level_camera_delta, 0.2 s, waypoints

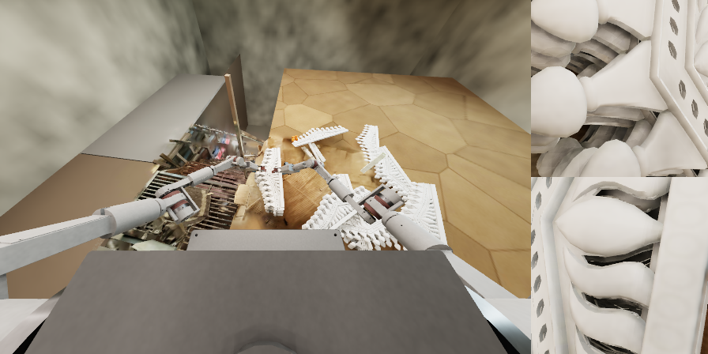R 81 842 643, -48 78 40, 88 45 18, 78. L -35 840 658, 50 78 37, 86 -44 -24, 78. Base. Camera 955, 0 81 59, 100 0 0

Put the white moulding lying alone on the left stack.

R497500501500500500498 L496499500500500500500 B500500500
